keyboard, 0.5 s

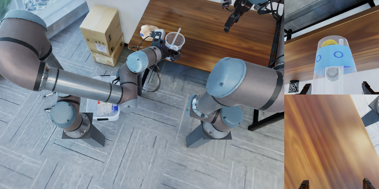R 447 650 689, 0 100 -1, -68 0 -73, 87. L 153 684 593, 60 45 66, -72 -7 69, 82. Camera 834, -1 91 42, 100 1 0

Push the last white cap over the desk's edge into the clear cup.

R> a1 L> a68 f3 w122 l5 x1
